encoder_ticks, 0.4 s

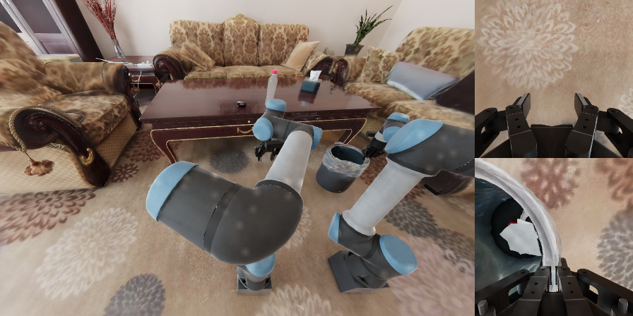R joints -218 -74 96 -112 -90 -27, 537 -508 330, 0 0 -100, -21 -98 0, 4. L joints -209 -102 108 -96 -90 -219, 416 174 438, 0 0 -100, -17 99 0, 56. Camera -164 341 970, 74 -2 -67, -1 -100 2
-436,1205,3138,777,1022,1746,4,-328,889,3280,954,1023,-440,56

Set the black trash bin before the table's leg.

-530,1346,2951,827,1021,1737,0,-328,889,3280,954,1023,-440,56
